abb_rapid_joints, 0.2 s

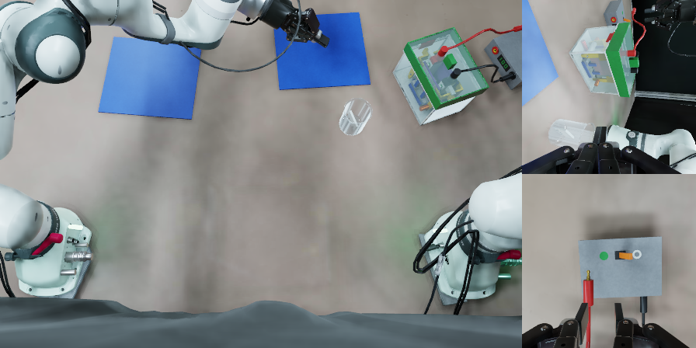R joints -4 13 -16 -119 5 131 44, 548 -722 178, 1 2 -100, -93 -35 -1, 32. L joints -20 53 -34 -80 -58 134 25, 468 -158 201, -33 -87 -36, -12 -34 93, 0. Camera -172 1 1146, 29 0 -96, 1 -100 1
T_ROB_R: MoveAbsJ [-4.4,13.1,-15.7,-118.7,5.0,131.2,44.5], vmax, fine, tool0;
T_ROB_R: g_MoveTo 31.6;
T_ROB_L: MoveAbsJ [-20.0,53.4,-34.5,-79.9,-58.5,134.5,24.9], vmax, fine, tool0;
T_ROB_L: g_MoveTo 0.0;

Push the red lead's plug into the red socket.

T_ROB_R: MoveAbsJ [-4.1,18.2,-15.1,-115.1,5.8,132.2,45.4], vmax, fine, tool0;
T_ROB_R: g_MoveTo 32.0;
T_ROB_L: g_MoveTo 0.1;
